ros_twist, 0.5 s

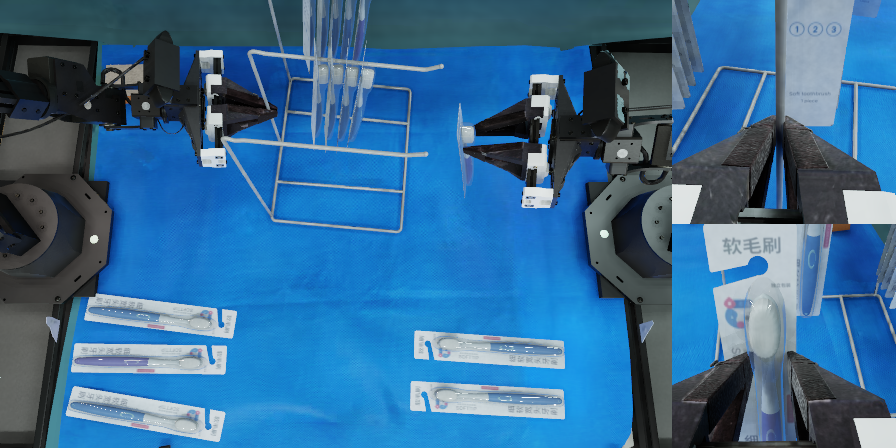R 81 -148 200, 14 94 -32, 99 -14 0, 18. L 153 113 135, 7 -98 -17, -100 -7 -2, 2. Camera -162 28 768, 24 -1 -97, 0 -100 1

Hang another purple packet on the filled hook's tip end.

right_twist: {linear: {x: 0.078, y: 0.046, z: 0.080}, angular: {x: 0.48, y: 0.00, z: 0.08}}
right_gripper: {position: 0.005}
left_twist: {linear: {x: 0.000, y: 0.000, z: 0.000}, angular: {x: 0.00, y: 0.00, z: 0.00}}
left_gripper: {position: 0.000}
